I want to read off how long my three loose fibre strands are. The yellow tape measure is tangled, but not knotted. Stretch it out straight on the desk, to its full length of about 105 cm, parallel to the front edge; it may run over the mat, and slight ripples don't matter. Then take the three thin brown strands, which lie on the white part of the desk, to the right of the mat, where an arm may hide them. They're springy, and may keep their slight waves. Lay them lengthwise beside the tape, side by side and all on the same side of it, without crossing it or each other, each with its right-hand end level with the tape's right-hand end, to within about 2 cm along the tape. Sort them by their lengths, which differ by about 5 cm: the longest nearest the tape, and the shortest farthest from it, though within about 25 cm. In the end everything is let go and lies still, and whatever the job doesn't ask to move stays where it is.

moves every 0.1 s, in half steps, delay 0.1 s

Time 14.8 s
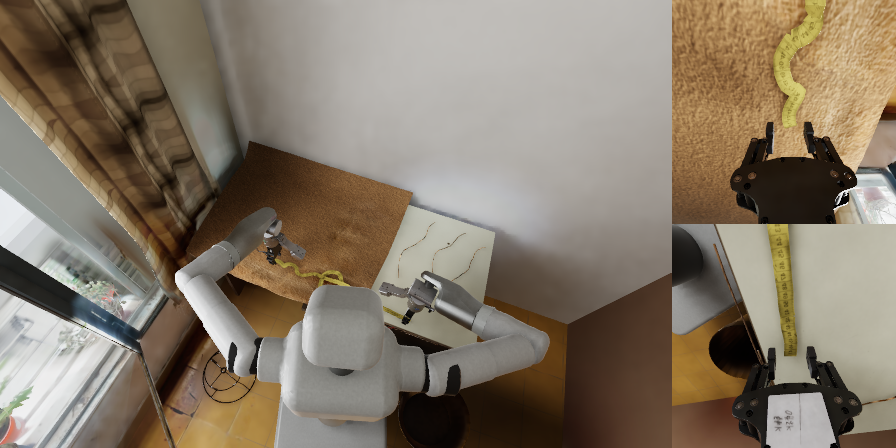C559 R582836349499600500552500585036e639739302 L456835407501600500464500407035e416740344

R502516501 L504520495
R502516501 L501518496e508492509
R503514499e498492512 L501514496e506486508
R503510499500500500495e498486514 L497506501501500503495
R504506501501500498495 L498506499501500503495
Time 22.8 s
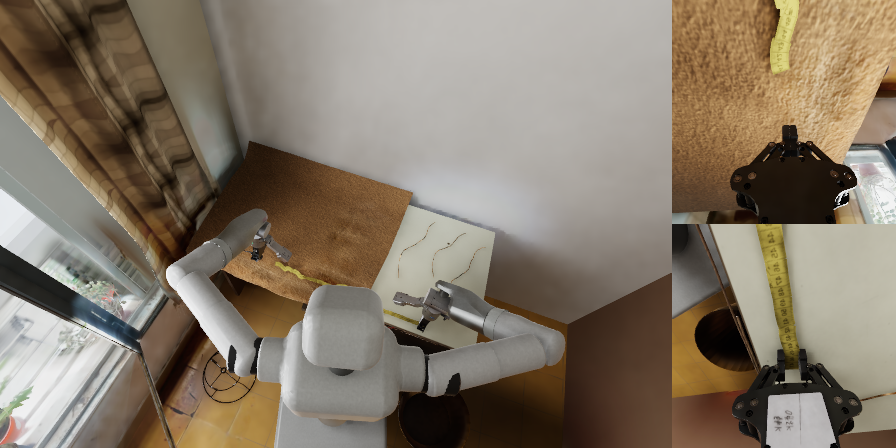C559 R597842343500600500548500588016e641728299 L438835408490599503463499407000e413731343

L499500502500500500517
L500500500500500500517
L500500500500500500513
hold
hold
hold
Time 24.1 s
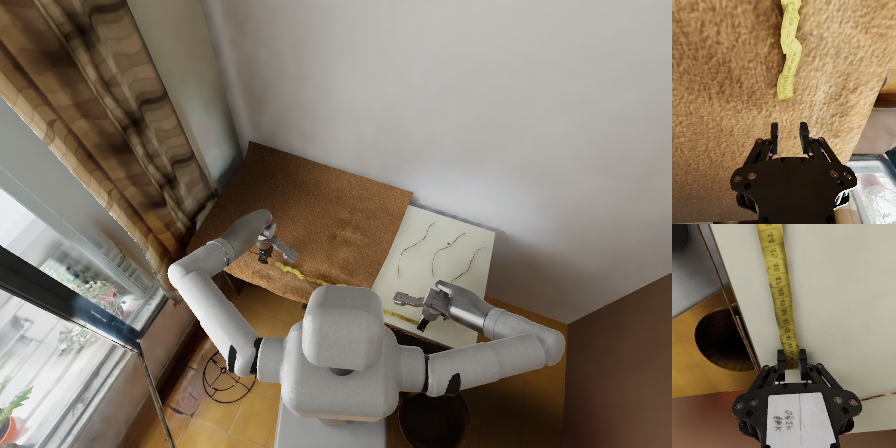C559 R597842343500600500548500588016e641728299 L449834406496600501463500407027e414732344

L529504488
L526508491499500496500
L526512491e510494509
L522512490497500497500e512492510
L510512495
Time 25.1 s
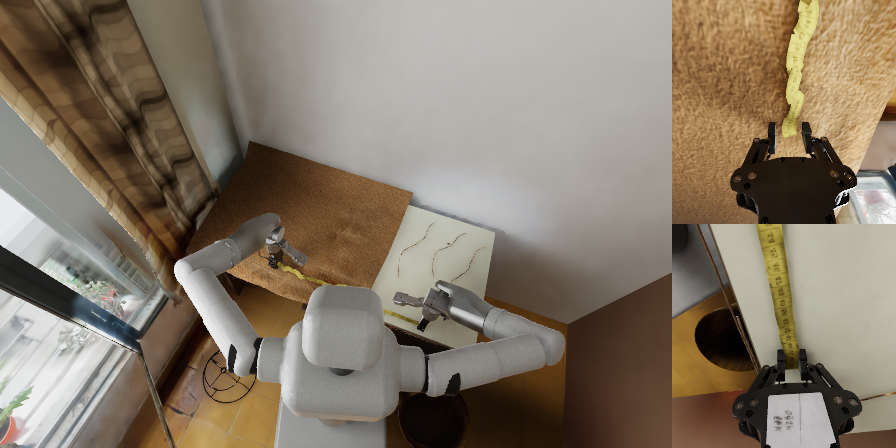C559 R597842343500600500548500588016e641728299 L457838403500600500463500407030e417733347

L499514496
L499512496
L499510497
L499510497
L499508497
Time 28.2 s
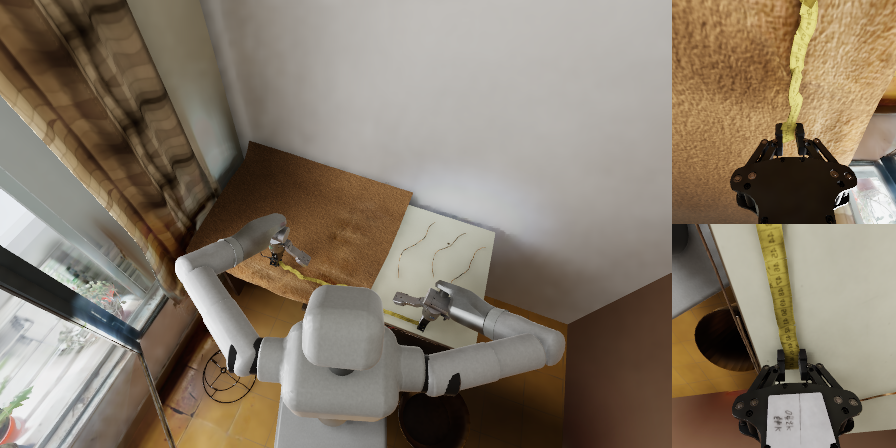C559 R597842343500600500548500588016e641728299 L457833402491600502464499407015e418728348

L511430497506500514500e508446509
L511426497508502515500
L511426499508502515500
L511428497506502514500
L513428498506502514500e526436510
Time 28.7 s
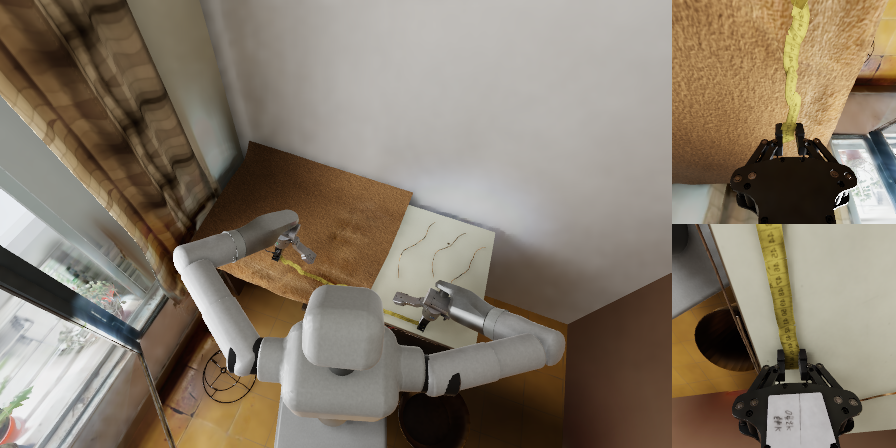C559 R597842343500600500548500588016e641728299 L459815401478597508465499406015e420717349

L511426497507502517500e531428508
L508422500509502518500
L509426497507502517500
L509428497505500516500
L511426497506500514500e543426497
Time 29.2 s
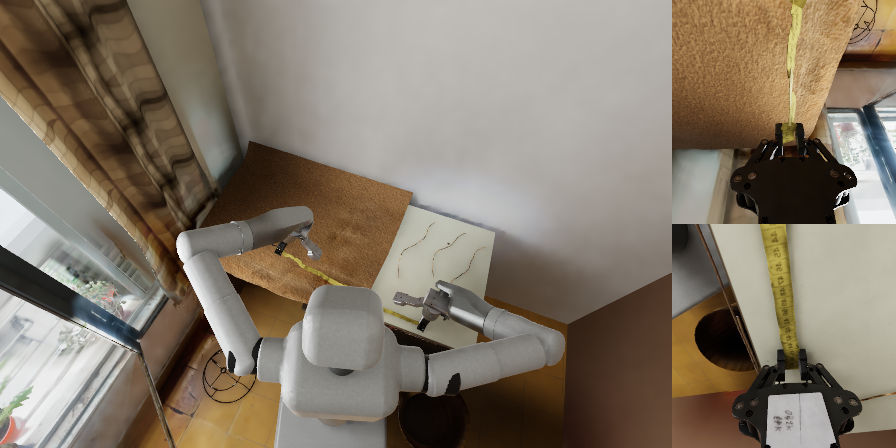C559 R597842343500600500548500588016e641728299 L462798400465593512465499406015e427703350

L511426499508502515500e549420492
L506422502509502518500
L504452499505500512500
L502482501
hold
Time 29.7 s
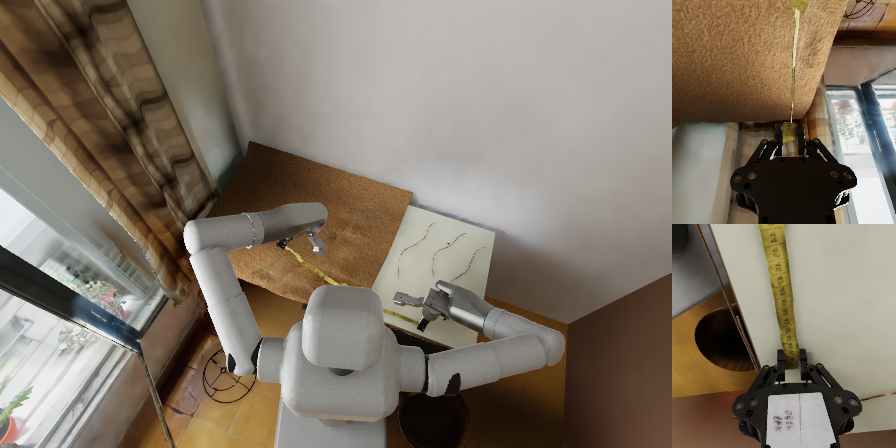C559 R597842343500600500548500588016e641728299 L464785399456588517464500407015e434691349

hold
hold
hold
hold
hold
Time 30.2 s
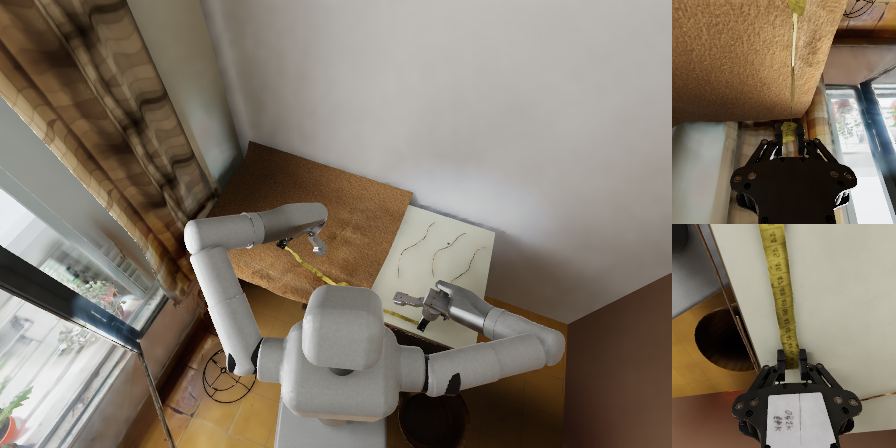C559 R597842343500600500548500588016e641728299 L464785399456588516464500407015e435691349

hold
hold
hold
hold
hold
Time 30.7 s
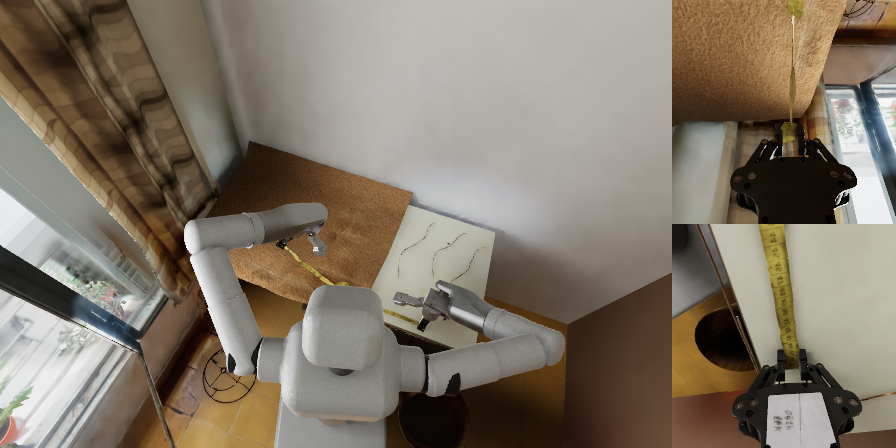C559 R597842343500600500548500588016e641728299 L464785399456588516464500407015e435691349

hold
hold
hold
hold
hold
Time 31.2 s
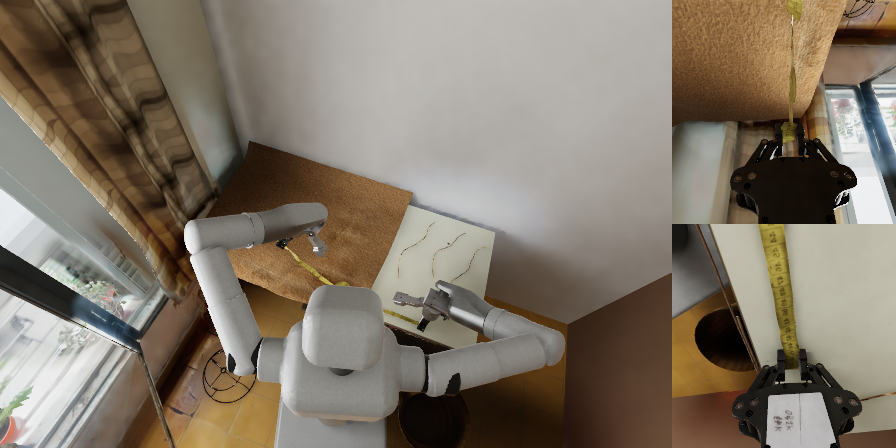C559 R597842343500600500548500588016e641728299 L464785399456588516464500407015e435691349

hold
hold
hold
hold
hold
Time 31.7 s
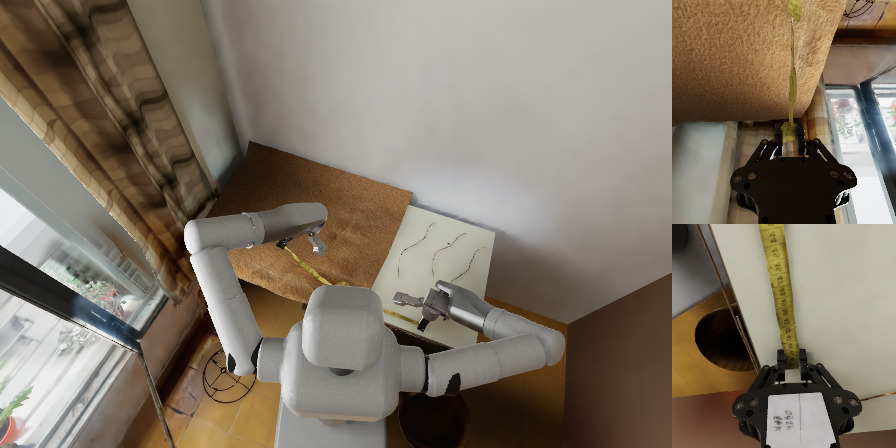C559 R597842343500600500548500588016e641728299 L464785399456588516464500407015e435691349

hold
hold
hold
hold
R514500494500496500500 L474510509
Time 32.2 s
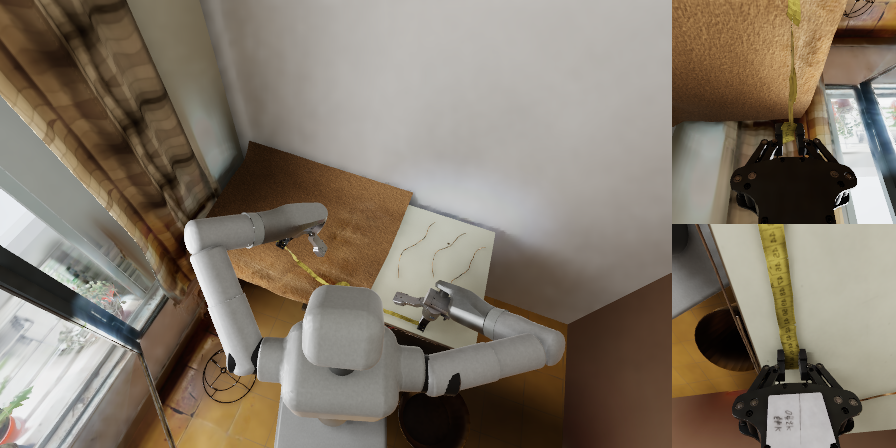C559 R597842343500600500548500588016e641728298 L464785399456588516464500407015e434691349

R530500490 L447522517499500497500
R524500491 L454520513
R526502491501498498500 L454520513e485496489
R533502487500494500500 L445522521e481496488
R525502487 L451514516
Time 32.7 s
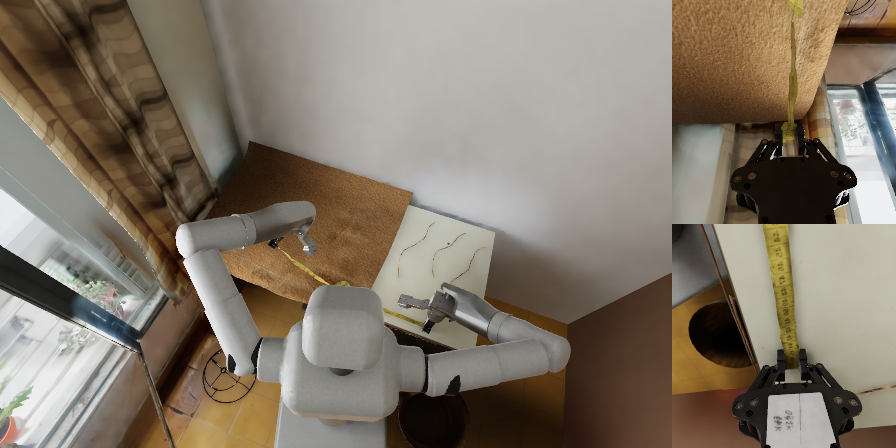C559 R603842341500600500544500590016e642727294 L452790403457589516464499407015e429693347

R528500492 L454516515501498498500
R533500489501496498500 L444524518
R528502490 L452520512
R524502489 L455524511499498497500
R533500489500496500500 L448530519
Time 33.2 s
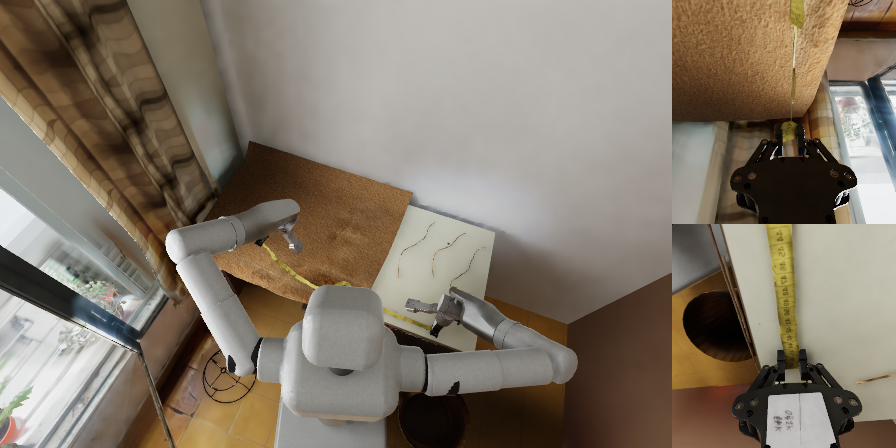C559 R608842339500600501542499591016e643726288 L442794407458589516463500407015e423696345

R528500490 L454526513
R526500489 L457528512499498497500e469536492
R531502489500498500500 L449534518e461546490
R526502491 L460530507
R524500491 L464532508497498495500
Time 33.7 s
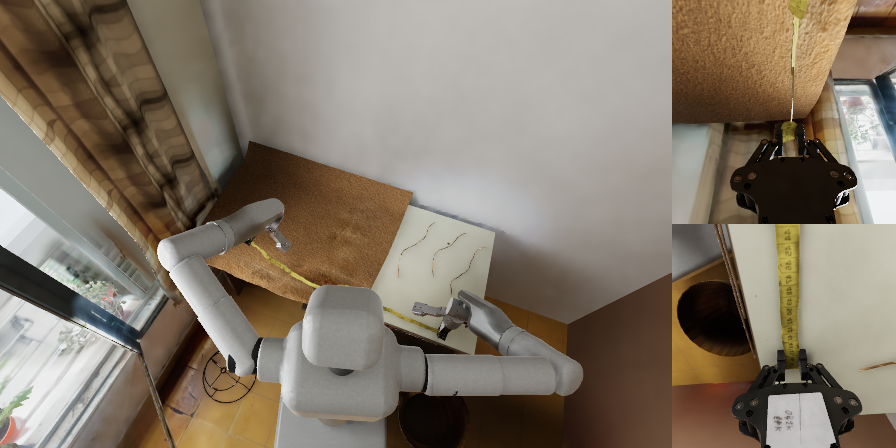C559 R615842336500600501540499592016e644725282 L430801410458590515465499406015e417702344

R528500490498498499500 L455538517
R524502491 L457532510
R523502493 L460536508499498497500e479540493
R526500489500498500500 L455544516e477548493
R524500491 L463538505
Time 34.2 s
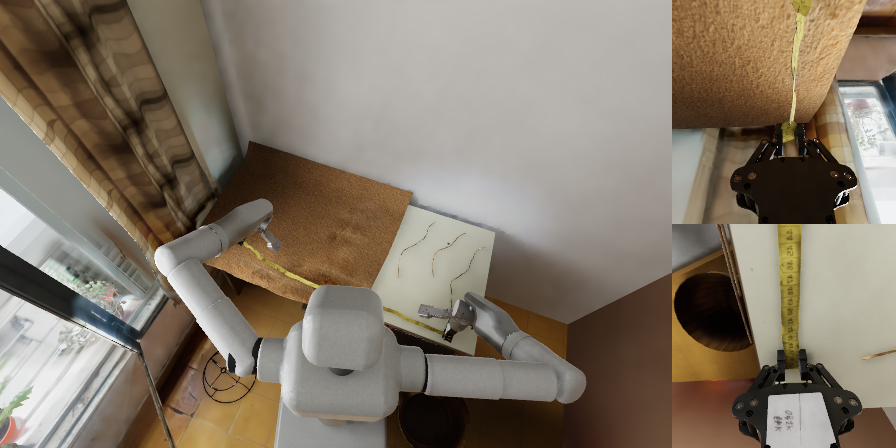C559 R620842334500600500538500592016e644725278 L420809414461591515464500407015e414709343

R524502491 L466536508499500496500
R526502489501498498500 L457544516
R524500491 L460536507
R521500492 L465534504496498499500e492534498
R521500494500498500500 L465534510e492538498
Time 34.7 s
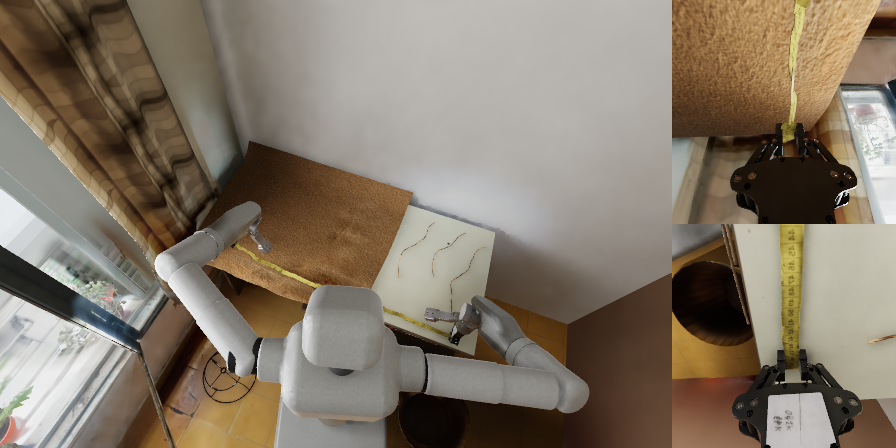C559 R625842332500600500537500593016e643725273 L413817416463592515463500407015e412715343

R523500493 L462538507
R516500497 L478522504
R513500498 L484516505501498498500
R513500498 L485518508
R514500496 L482520505
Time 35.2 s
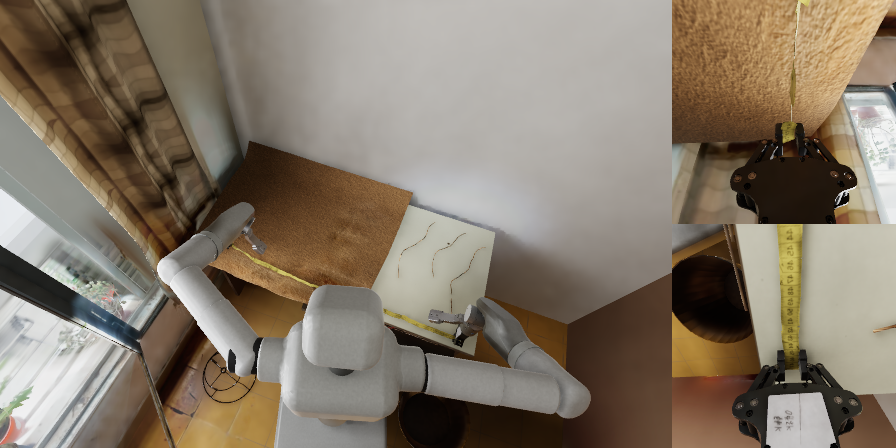C559 R629842331500600501536500593016e643725271 L406823418463592513465500407015e412721343

R511500497 L486516504499500497500
R509500497498498499500 L490512505
R509500499 L490510505
R509500499 L492510504
R509500499 L491510503
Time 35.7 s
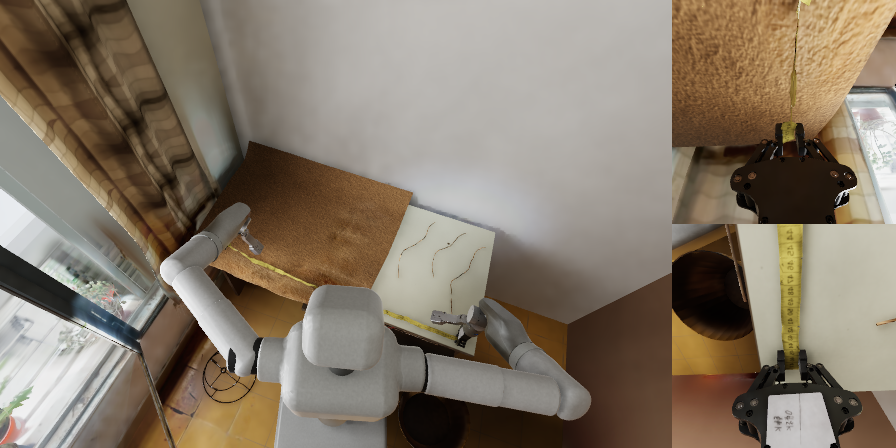C559 R630842330500600500536500593016e643725270 L403826419464592513465499407015e412723344

R509500499 L491510503e497516497
R507500498 L495508503e495514496
R504500499 L497506497
L496502499
hold
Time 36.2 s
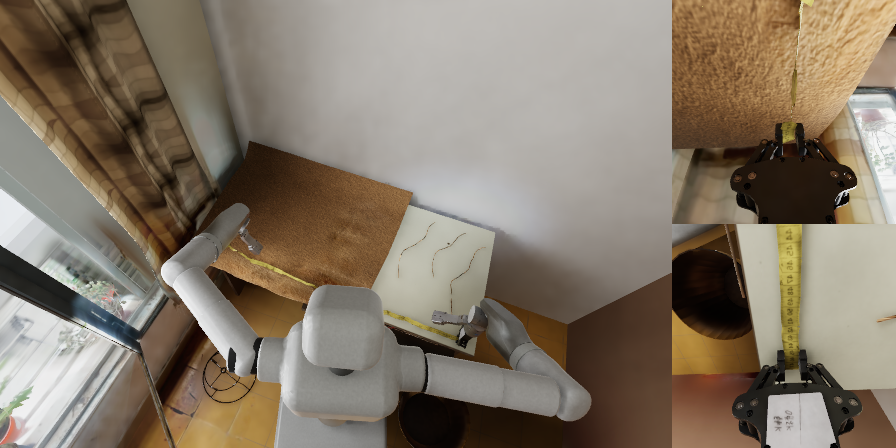C559 R631842330500600500536500593016e643725270 L403827419464593513464500407015e412725344

hold
hold
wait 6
L491512503
L483524507
L483530507
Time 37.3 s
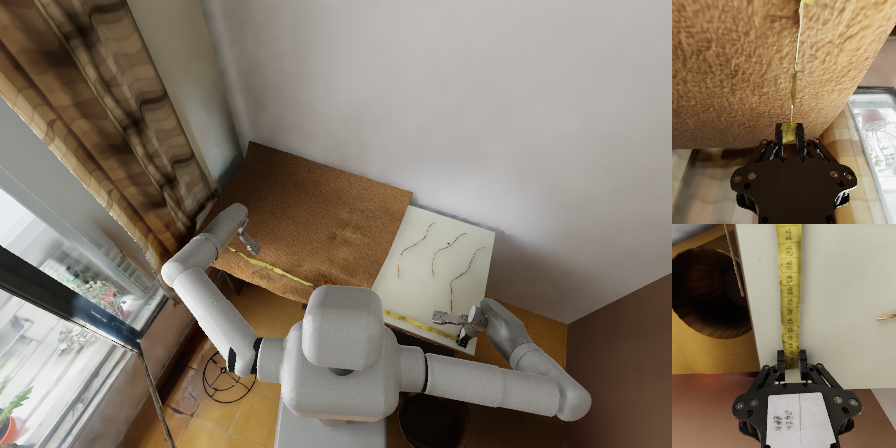C559 R631842330500600500536500593016e643725270 L400829420464593513465499406015e413726344

L487526507
L490520505
L496510505
L498508506
L498510506
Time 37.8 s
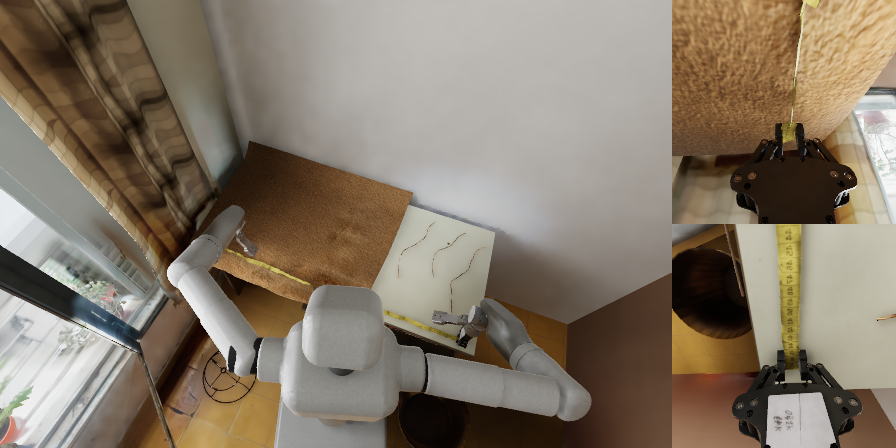C559 R631842330500600500536500593016e643725270 L397834421464593513465499406015e415729345

L496512505
L496512505
L498512506
L499510504
L503506503
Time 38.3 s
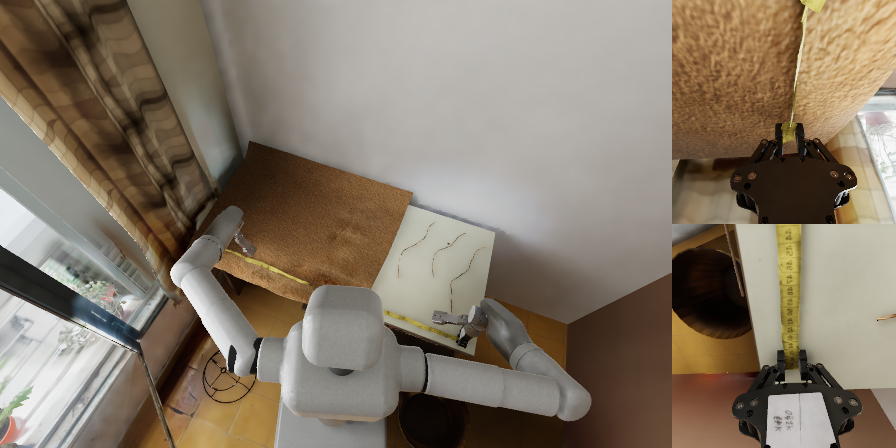C559 R631842330500600500536500593016e643725270 L395836421464593513465499406015e416731346

L503502503
L505500504
L505500504
L505500504
L505500504
L504500501
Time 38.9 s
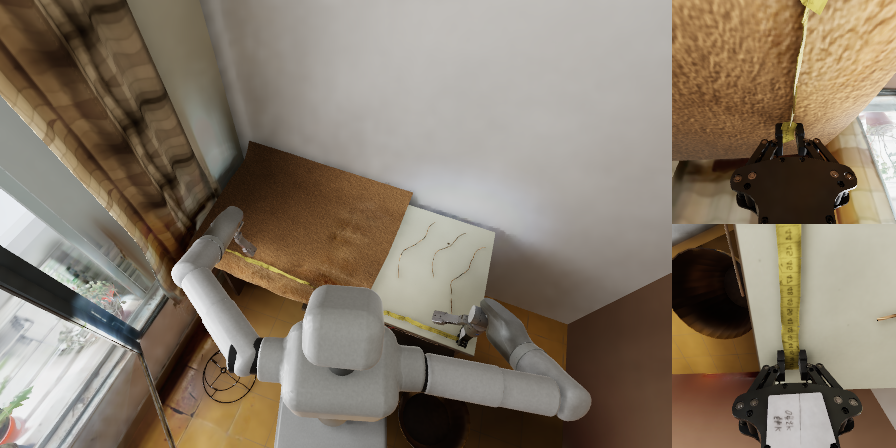C559 R631842330500600500536500593016e643725270 L395836421464593513465499406015e416732346

hold
hold
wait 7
L492504504
L486506506
L484506503
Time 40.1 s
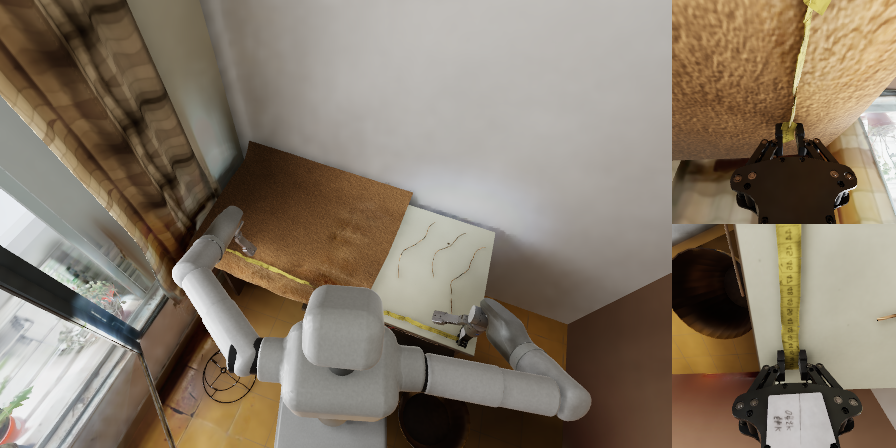C559 R631842330500600500536500593016e643725270 L394837422465593513465500407015e416732346

L489506503
L491506503
L488506505
L488506505
L493504502
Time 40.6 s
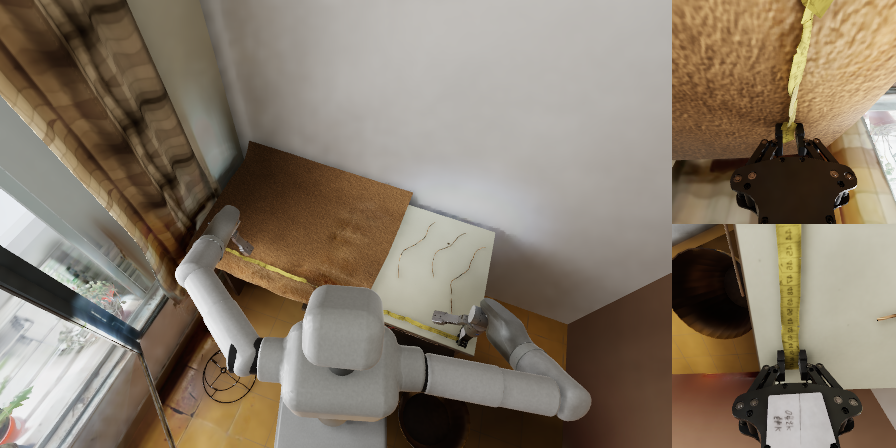C559 R631842330500600500536500593016e643725270 L391838423465593513465500406015e418734347

hold
hold
hold
hold
hold
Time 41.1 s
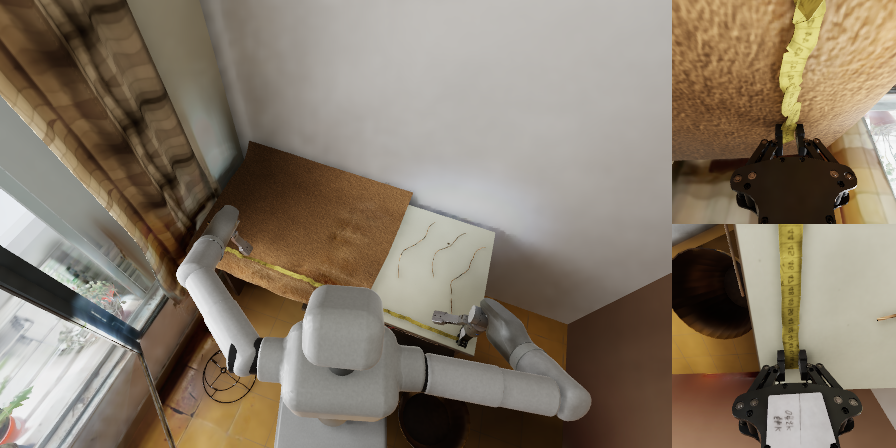C559 R631842330500600500536500593016e643725270 L391838423465593513465500406015e418734347

hold
hold
R500498500500500500515 L500498500500500500515
R500496500500500500515 L500496500500500500515
R500494500502500501512 L500494500500500500511
R500500500500500500500 L500500500
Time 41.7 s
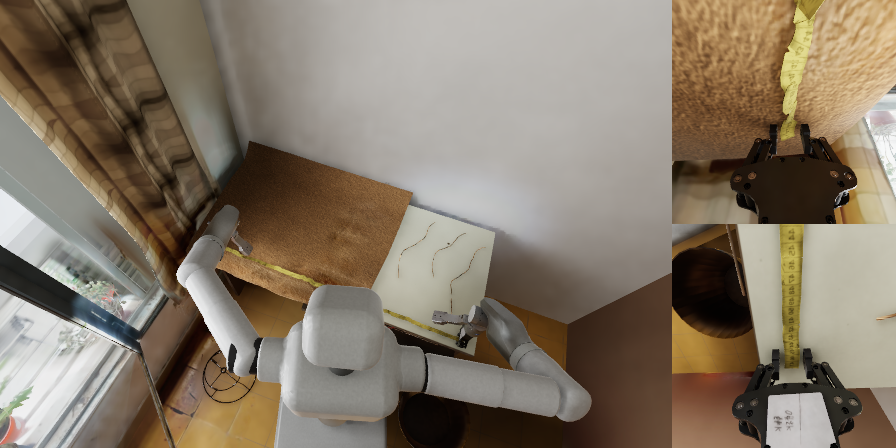C559 R631842330500600500536500593029e643725270 L391838424465593513464500407029e418734347

L500500500
hold
hold
hold
hold
hold
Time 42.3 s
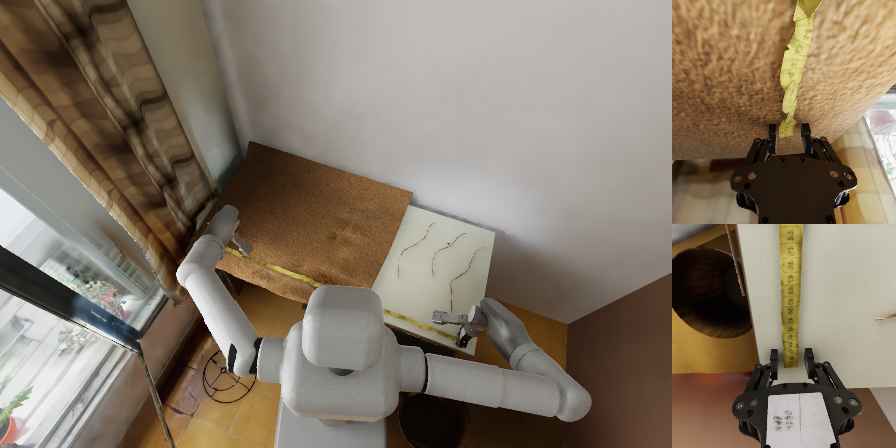C559 R631842330500600500535500594030e643725270 L391838423464593513464499407029e418734347

hold
hold
hold
hold
hold
hold
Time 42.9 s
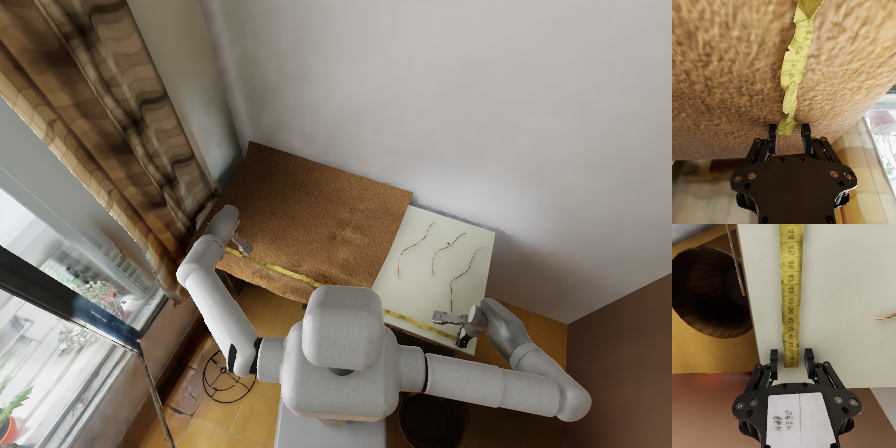C559 R631842330500600500535500593030e643725270 L391838423465593513465499407029e418734347

hold
hold
hold
hold
hold
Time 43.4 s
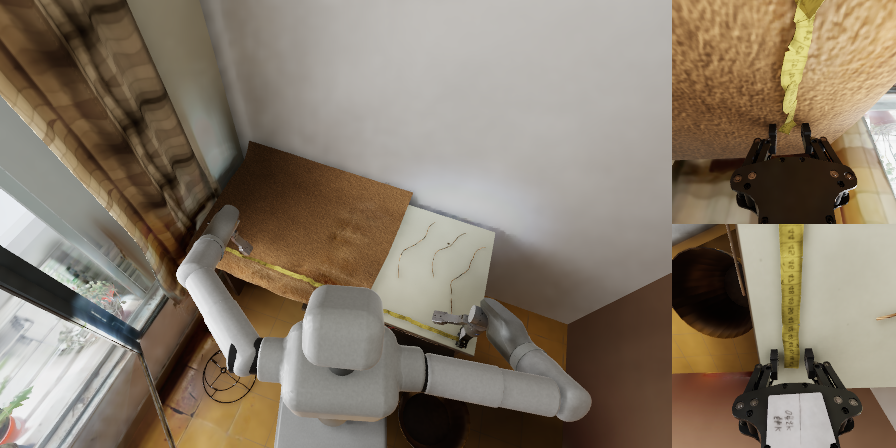C559 R631842330500600500535500594030e643725269 L391838423465593513465499407029e417733347

hold
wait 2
R501474504500502500500 L503460499
R499450510502504501500 L506420495
R499456523506518502500 L500430500
R497478524506532502500 L501462498
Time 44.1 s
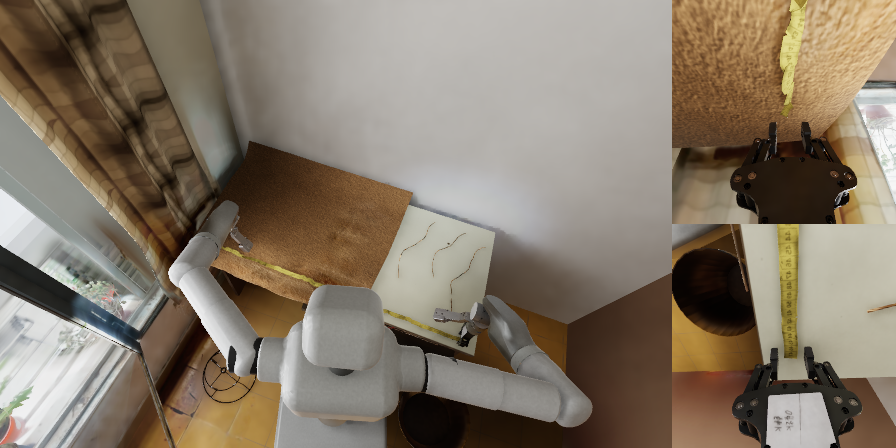C559 R631836331499600499541501591030e642725267 L393827423465593513465500406029e414728345

R499488525504536501500 L502482492
R498490527504534501500 L500482492
R499492529504534499500 L502480492
R499494529504534499500 L502480492
R497494529504534501500 L502480492
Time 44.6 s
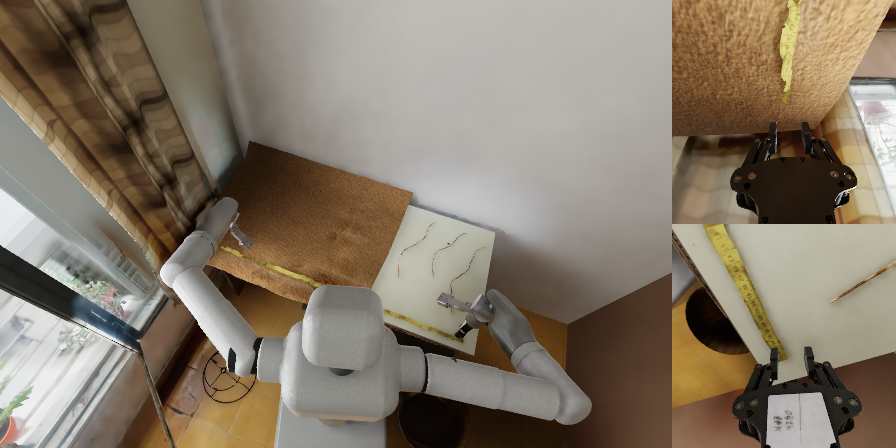C559 R630833337499600503569499573030e643726269 L395822422465593513464500407029e412724343

R500492527504534501500 L503482490
R500492527504534501500 L503480490
R499492529504534501500 L505480491
R499494529504534501500 L503480490
R501494530504534499500 L503482490
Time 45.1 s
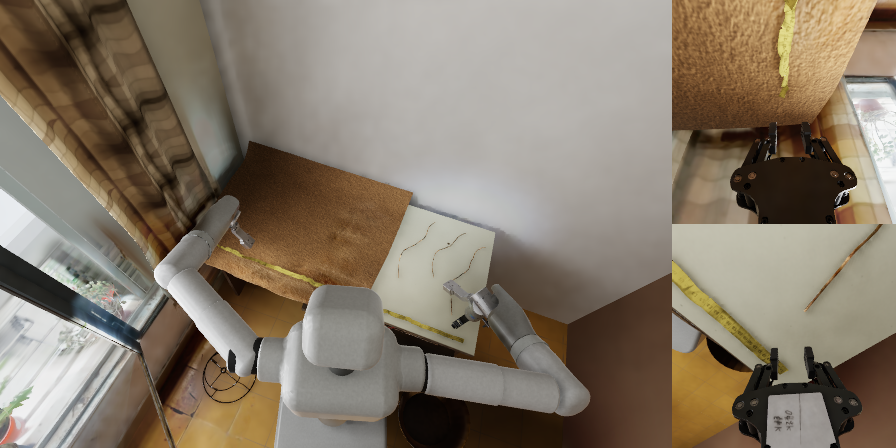C559 R629832344498600506588499547030e643725273 L397817420465593513464500407029e410721341

R502492528503536499496 L502482492
R500492527502534501500 L504482493
R501494525504530501500 L504482493
R501494523504526499500 L502484492
R500494519503522499500 L500488494
